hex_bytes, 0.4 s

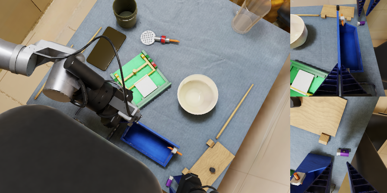R 91 846 -135, -17 97 20, -36 13 -92, 33. L -31 801 61, 59 72 -36, -52 0 -85, 6. Camera 904, 0 99 17, 100 0 0

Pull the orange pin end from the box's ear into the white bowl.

75E68174CB2B78F884C65800800800800800800FFF
